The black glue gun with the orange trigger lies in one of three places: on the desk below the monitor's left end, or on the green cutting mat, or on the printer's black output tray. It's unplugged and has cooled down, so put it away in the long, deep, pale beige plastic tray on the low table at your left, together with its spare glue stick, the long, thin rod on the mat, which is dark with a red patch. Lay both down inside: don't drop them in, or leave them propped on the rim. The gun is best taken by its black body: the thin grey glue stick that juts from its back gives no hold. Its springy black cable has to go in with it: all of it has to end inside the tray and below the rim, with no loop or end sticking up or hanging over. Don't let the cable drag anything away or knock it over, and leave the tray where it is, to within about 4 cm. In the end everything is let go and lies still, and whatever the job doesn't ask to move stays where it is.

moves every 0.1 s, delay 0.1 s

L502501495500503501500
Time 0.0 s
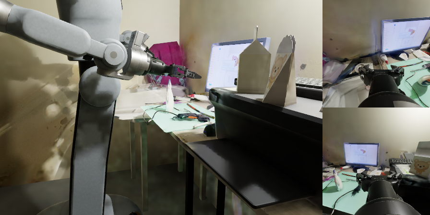C513 R525518458587521544545499411102e382469389 L508524597578562506505503400102e358472590

L504502491501506502500
L509506482501512504490e518469537
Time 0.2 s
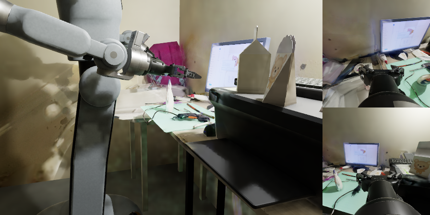C513 R525518458587521544545499411102e382469389 L508524596578562504502503400102e359470592

L512509473502517506490e530457550
L513511470503520508484
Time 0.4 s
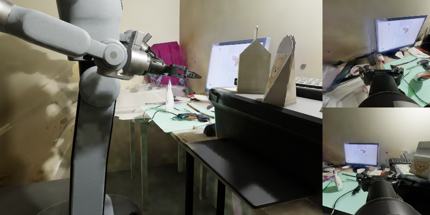C513 R525518458587521544545499411102e382469389 L511525591576564496492504400097e363464599

L513512467502521508489
L516510470503521507485e562443546
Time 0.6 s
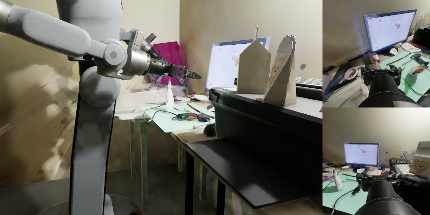C513 R525518458587521544545499411102e382469389 L513527584571569486477505403088e372456609

L515512469503521507490e592399547
L514515471504521508485
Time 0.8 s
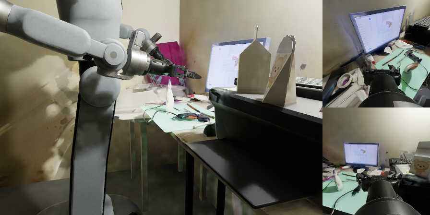C513 R525518458587521544545499411102e382469389 L517529576565572475461504408079e388441618

L512519475506521508489
L514522470506522507485
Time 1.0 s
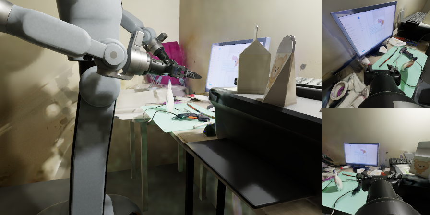C513 R525518458587521544545499411102e382469389 L520531570557576468447504415071e411419623

L516521468505521507490
L519521468505521506487
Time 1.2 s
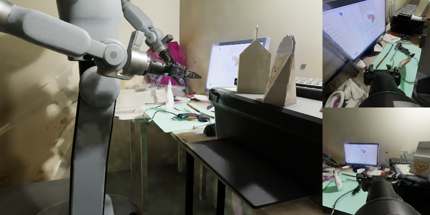C513 R525518458587521544545499411102e382469389 L522536562547580463434504425062e430411621

L520522468505521505491
L521525469506521504487
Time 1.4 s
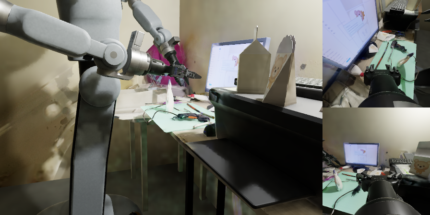C513 R525518458587521544545499411102e382469389 L526541553535584458420503439052e449409615

L522526468507521503491
L521526469507520503488
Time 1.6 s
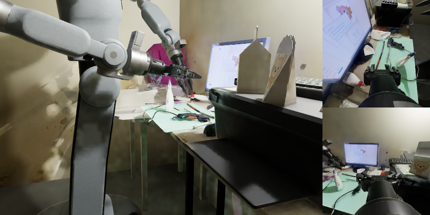C513 R525518458587521544545499411102e382469389 L529545548528586457414503449047e459410610

L521525470506519503492
L517518480504513502493
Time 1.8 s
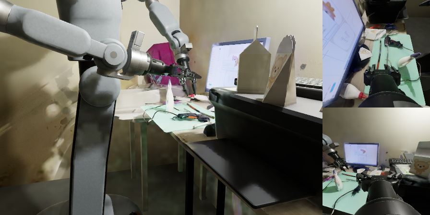C513 R525518458587521544545499411102e382469389 L533552539517589458406502467038e473413601

L513511489503508501500
L506505497502504501500
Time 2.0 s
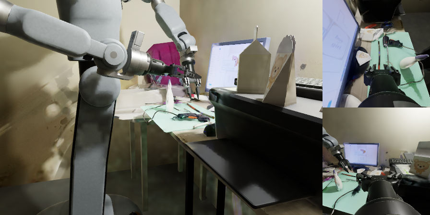C513 R525518458587521544545499411102e382469389 L535554537514590459404502471036e477415597

L503501498e501504500
Le497504504
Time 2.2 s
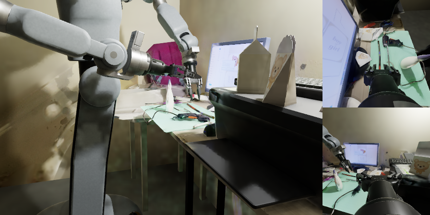C513 R525518458587521544545499411102e382469389 L536554536513590459404502474035e479415596

hold
hold
